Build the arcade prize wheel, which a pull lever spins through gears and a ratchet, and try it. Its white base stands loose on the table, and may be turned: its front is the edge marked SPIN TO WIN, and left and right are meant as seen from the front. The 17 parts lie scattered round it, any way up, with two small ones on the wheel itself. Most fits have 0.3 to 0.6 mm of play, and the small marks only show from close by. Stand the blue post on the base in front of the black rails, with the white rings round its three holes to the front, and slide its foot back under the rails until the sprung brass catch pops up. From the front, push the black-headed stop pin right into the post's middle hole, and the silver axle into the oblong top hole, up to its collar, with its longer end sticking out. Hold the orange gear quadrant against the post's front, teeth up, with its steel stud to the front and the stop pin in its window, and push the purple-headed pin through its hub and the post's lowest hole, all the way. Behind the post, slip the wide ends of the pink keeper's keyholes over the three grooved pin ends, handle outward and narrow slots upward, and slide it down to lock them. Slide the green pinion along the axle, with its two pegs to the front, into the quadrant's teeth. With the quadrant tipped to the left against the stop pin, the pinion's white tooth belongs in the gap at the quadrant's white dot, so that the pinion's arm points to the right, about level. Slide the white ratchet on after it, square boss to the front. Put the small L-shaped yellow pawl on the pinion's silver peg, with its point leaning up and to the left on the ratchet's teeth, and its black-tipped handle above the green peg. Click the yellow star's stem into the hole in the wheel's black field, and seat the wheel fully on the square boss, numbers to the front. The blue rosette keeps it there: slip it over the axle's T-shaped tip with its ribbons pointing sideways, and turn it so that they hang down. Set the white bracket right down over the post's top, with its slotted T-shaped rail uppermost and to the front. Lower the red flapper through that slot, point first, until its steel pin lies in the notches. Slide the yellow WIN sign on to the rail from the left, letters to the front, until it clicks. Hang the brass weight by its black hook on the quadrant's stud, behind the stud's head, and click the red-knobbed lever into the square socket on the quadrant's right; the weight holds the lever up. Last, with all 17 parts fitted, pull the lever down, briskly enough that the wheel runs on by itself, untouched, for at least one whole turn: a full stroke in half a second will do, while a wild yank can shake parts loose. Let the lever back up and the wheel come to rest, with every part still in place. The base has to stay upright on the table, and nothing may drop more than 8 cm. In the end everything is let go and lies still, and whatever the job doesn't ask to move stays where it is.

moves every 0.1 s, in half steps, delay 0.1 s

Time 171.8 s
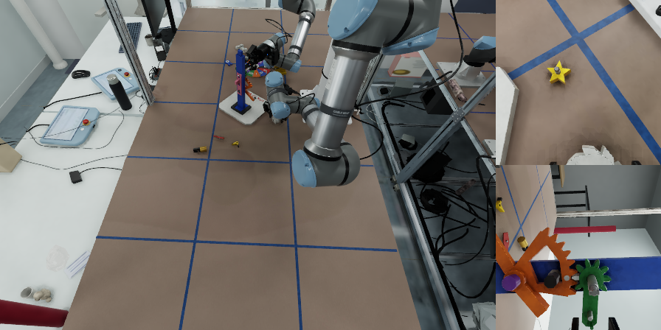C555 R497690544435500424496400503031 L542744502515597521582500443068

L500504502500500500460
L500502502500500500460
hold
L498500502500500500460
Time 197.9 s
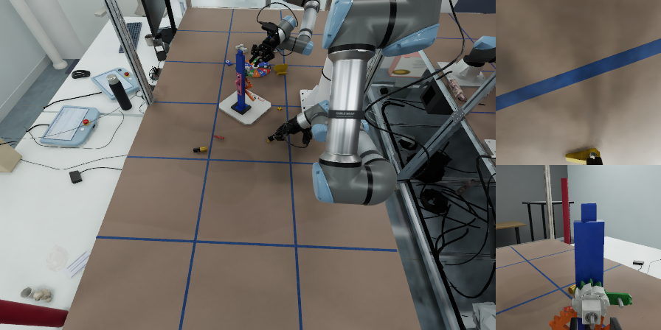C555 R510687544438527427424503565034 L531743467427569503474476407004

L500500500500500500513
L500500500500500500513
L512488501
L524478499
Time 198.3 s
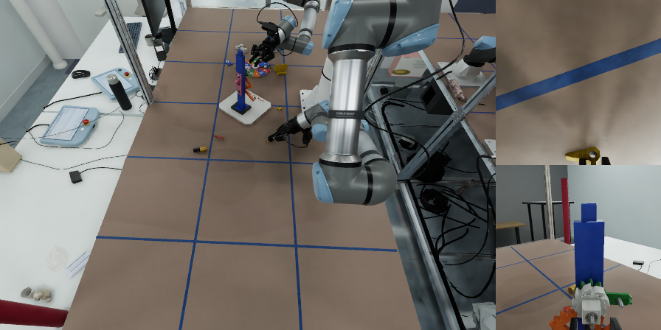C555 R510687544438527427424503565034 L531743467427569503474476407017

L538464500
L546456497
L546452497503492494500
L544452497509484487500
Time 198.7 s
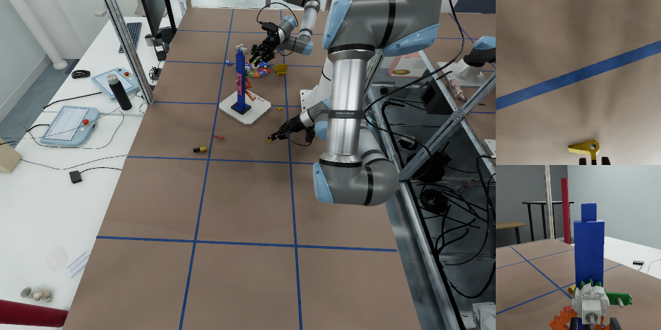C555 R510687544438527427424503565034 L535740467427569503474476407017

L532452499521460474515
L524454499534440460515
L514454501545414449515
L506452503552394440515
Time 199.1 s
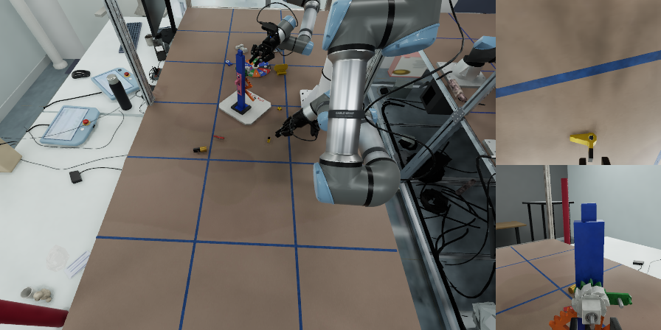C555 R510687544438527427424503565034 L539734467434575499485485402024

L496460504556378438500
L488468505556368438500
L476484504554362440500
L466496506552360442500
